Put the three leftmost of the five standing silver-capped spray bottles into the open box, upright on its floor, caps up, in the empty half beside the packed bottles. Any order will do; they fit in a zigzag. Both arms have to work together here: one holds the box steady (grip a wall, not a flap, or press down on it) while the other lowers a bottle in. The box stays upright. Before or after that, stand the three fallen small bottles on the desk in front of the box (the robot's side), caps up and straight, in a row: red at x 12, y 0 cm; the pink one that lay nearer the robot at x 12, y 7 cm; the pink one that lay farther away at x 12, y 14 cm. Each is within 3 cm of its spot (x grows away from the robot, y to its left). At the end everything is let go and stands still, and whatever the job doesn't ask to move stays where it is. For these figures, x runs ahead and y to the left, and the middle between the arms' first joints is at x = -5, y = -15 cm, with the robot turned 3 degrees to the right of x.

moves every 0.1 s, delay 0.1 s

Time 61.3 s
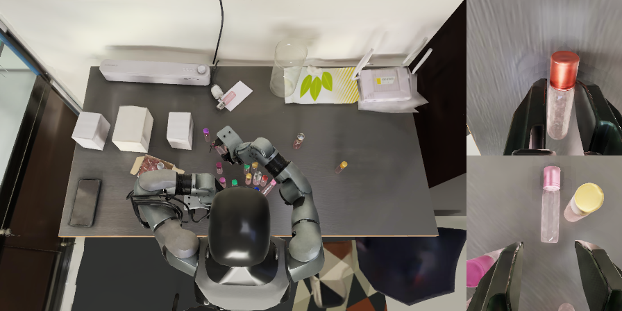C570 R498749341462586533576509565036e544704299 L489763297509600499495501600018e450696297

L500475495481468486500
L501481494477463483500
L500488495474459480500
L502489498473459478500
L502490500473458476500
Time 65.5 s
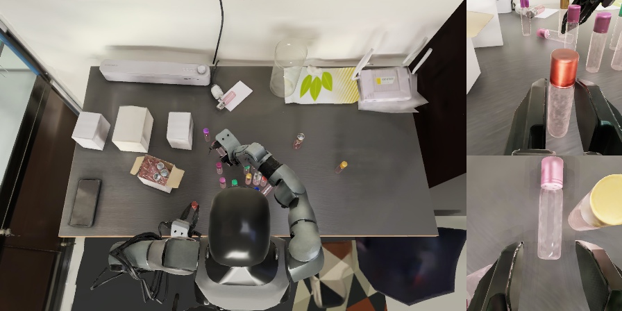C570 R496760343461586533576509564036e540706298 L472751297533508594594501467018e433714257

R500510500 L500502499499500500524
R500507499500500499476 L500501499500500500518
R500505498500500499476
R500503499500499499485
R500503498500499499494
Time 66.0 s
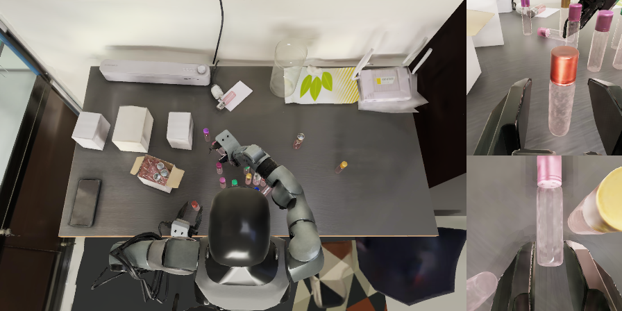C570 R496762343462586534576509564018e539706298 L472751297533508594594501467041e433715257

R500503498500499499494
R500503498500499499494
R500503498500499499504
R500503498
R500503498
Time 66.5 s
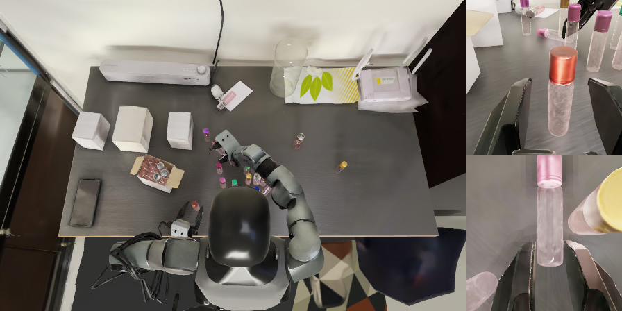C570 R496762343462586534576509564018e539706298 L472751297533508594594501467041e433715257

R501503498
R500503498
R500503498
R501503499
R501503499
R501503499
R501503499
R501503499
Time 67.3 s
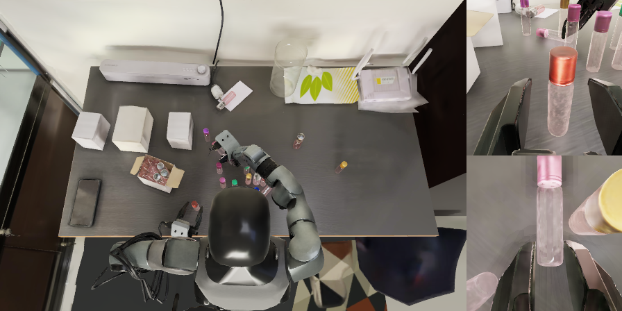C570 R495762343461586534576509564018e539706298 L472751297533508594594501467041e433715257

R501503498
R501503498
R501503498
R501503498
R499496498500498502500 L499498496
R496489498500496504500 L497496493
R486467494503487515500 L495485487500500496500
R477448489505478524500 L492475484501499492500
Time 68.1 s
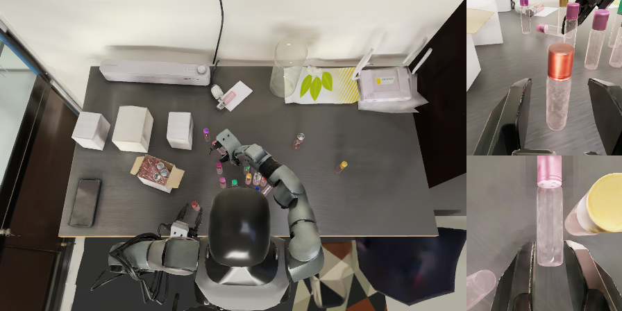C570 R496760344458585533574510567018e542706298 L471751295533509594594501467041e433714255

R469438482512468532500 L496460494503495479500
R460440474517462535500 L500449506504492468500e497492487
R463452466524460531500 L503447518505487459500e502503487
R467460462529461528500 L500450524505482456500
R473471454533464523500 L500463525505481461500
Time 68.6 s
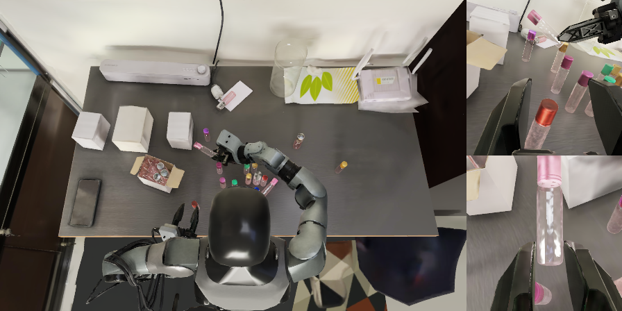C570 R484739335416552516529517594018e555707296 L470734295522494597591466477041e432711250

R477478450535467521500 L499476520502482468500
R483488450533473516500e506524481 L498489513500488481500
R487494452530478513500e503522481 L498495508500492489500e508510492
R492496466521486509500 L498498504500497496500e504504491
R494493480514491506500 L499499503
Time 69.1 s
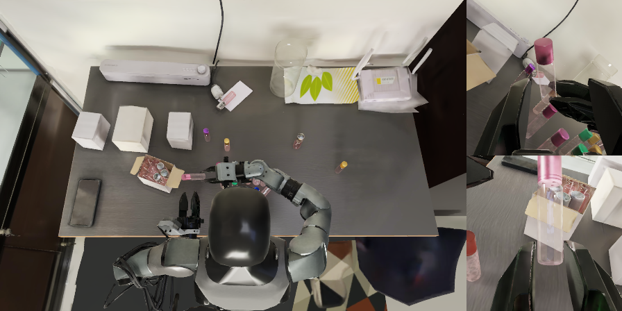C570 R477735316404528496490481598018e559716289 L471726301500486599576436491041e436718249

R496497490505496503500 L499497503
R498498494501498502500 L499498501
R498498497
R499498497
R499498498
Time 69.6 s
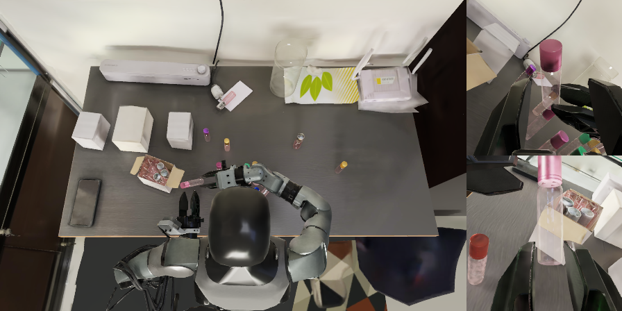C570 R476734312403524491484468593018e559717288 L470726301499486599575435492041e436719247

R499498498
R499498498
R499498498
R499498498
R499498498
R499498499
hold
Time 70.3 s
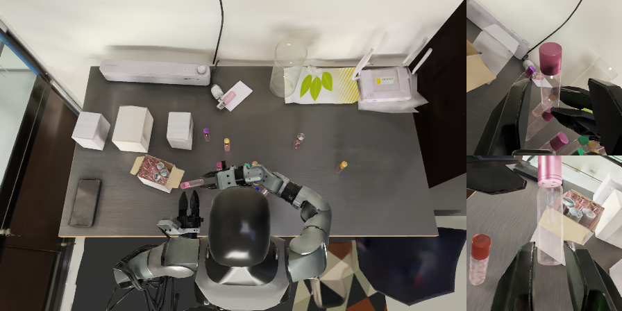C570 R476734311403524491483469594018e559717288 L470726301499486599575434492041e436719247

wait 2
L499501502501499500500
L497503504502498500500
L496502511503497499500
L496500516502498499500
L498498520
L499499519
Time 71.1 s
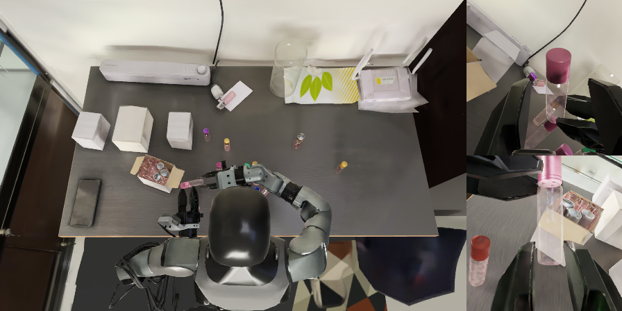C570 R476733311403523491484469594018e559717288 L469726305496483598575434492041e437720250

L500500514
L500501508
L500501503499500500470e501501498
L500500502500500500470e501501496
L500499502501500500481
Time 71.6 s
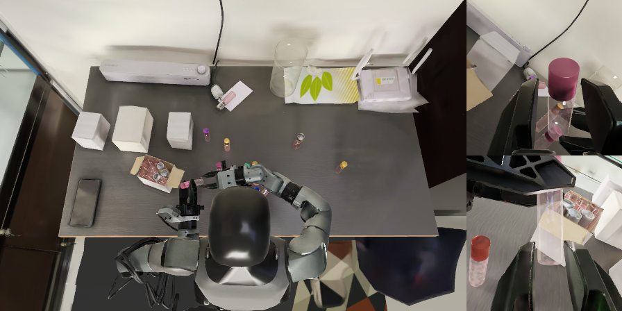C570 R476733311403523491484469594018e559717288 L469726310496484599575434492025e436720254

L500499502501500500493
L500499501501500500493
L500499501501499500494
L500499501501499500504
L500499501501499500490
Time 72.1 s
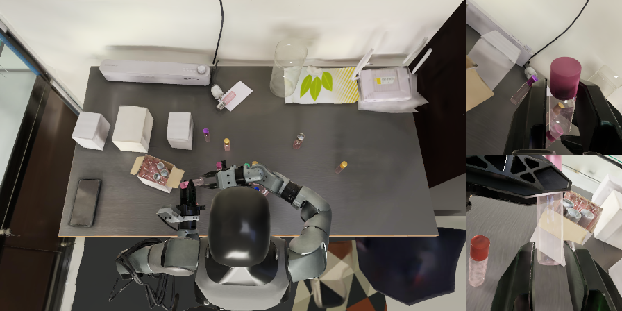C570 R476733311403523491484469594018e559717288 L469726310496484599575434493018e436720253

hold
L500499501501500500504
R500500499500500500524
R500500499500500500524
R500500499500500500516
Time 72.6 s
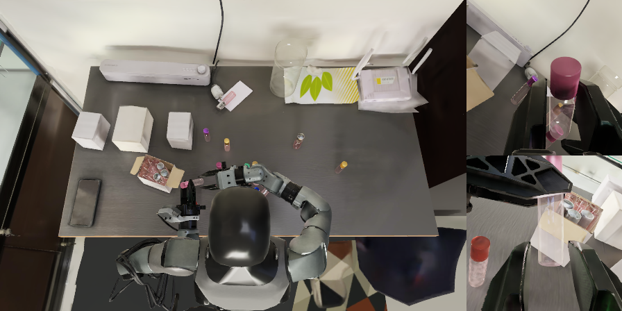C570 R476733311403523491484469594032e559717288 L469726310496484599575434493018e437720253

hold
hold
hold
hold
R505500501
R509499502
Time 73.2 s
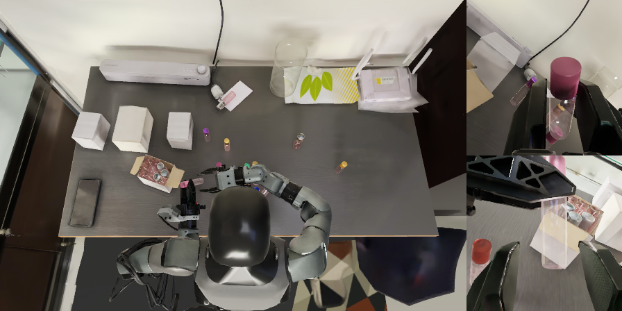C570 R476733311403523491484469594041e560717288 L469726310496483599575434492018e436720253

R523496505500500497500 L497502497498499502500
R534493508501500495500 L494505495496499504500
R548493517501500484500 L480513486488497512500
R553494524501500474500 L467519480482496520500
R561498530502499464500 L454525476478494528500
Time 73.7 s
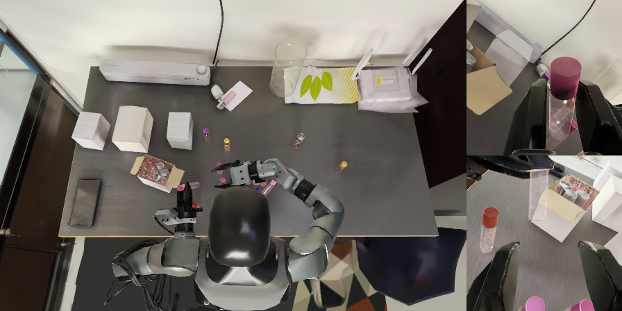C570 R489732315407535491480470593041e567711288 L464729307494493600581441500018e434716251

R564503530502498460500 L449527477478494531500e485459489
R567511527503497458500e503469510 L446526483481494532500e490466494
R570519523503495458500e499477508 L444525490484494533500
R566525515504492462496 L455517499491496527500
R562526510504489466500 L464516500493497521500
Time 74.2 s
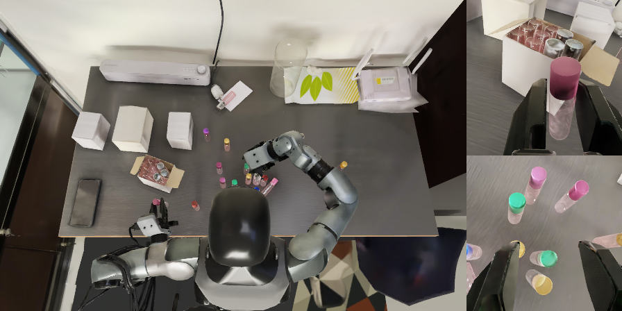C570 R514734326441580488457481589041e571696293 L443740298484518597597485519018e428700248

R553534498503485471500 L479513500496498512500
R548537491503482475500 L488512499497499507500
R537537484502480482500 L495508498498500503500
R530536481500481487500 L496505498
R520525486500487492500e502499498 L497503499
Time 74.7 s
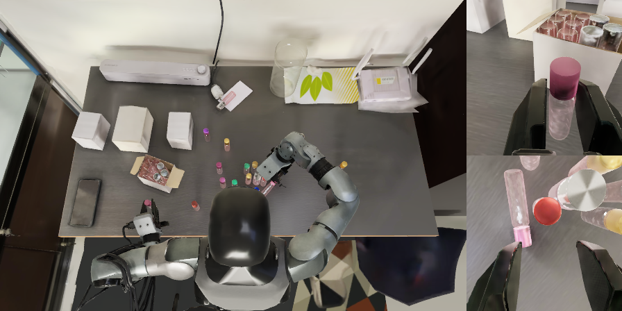C570 R532749322476595482432497573038e571696293 L436744298479520596598500521018e428700248

R513516493501492495500e501496500 L498502499
R508507498500497497500 L498501499
R505503500 L498502498
R504500503 L498502498
R504499503 L498502498
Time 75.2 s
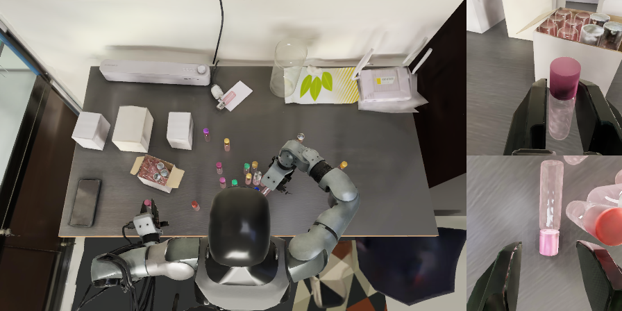C570 R536755318483596479424501565038e571696292 L436744299480520596598500521018e428700248

R503499503 L498501499
R503499504 L498501499
R504499504 L498501499
R504499504 L498501499
R504498504 L498501498
R504498504 L498502498
R504499504 L499501499
R504499504
